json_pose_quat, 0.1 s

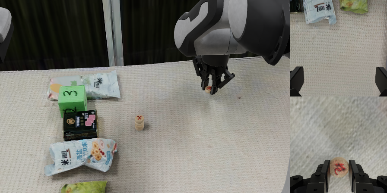R 629 -246 55, 0 0 -100, -71 -70 0, 22. L 340 250 312, 2 -1 -100, -100 -2 -2, 85. Camera -131 -27 800, 70 -3 -72, -4 -100 0
{"right": {"position": [0.629, -0.246, 0.055], "rotation": [0.001, -0.923, 0.385, 0.002], "gripper": 0.022}, "left": {"position": [0.340, 0.250, 0.312], "rotation": [0.001, -0.714, 0.700, -0.011], "gripper": 0.085}}

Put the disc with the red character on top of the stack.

{"right": {"position": [0.613, -0.218, 0.069], "rotation": [0.000, -0.922, 0.387, 0.002], "gripper": 0.000}}
